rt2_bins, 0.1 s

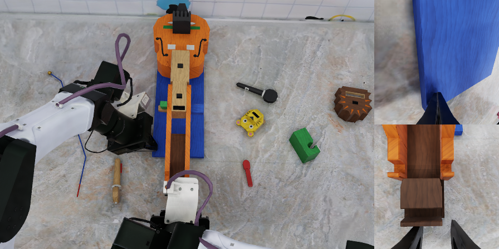R 209 3 66, 61 -4 -79, -3 -100 3, 26. L 375 67 23, 0 -59 -81, -1 -81 59, 0. Camera 1 8 841, 47 -2 -88, 1 -100 2

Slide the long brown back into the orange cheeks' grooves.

0 130 128 129 128 128 128 182 128 128 128 128 128 128 255
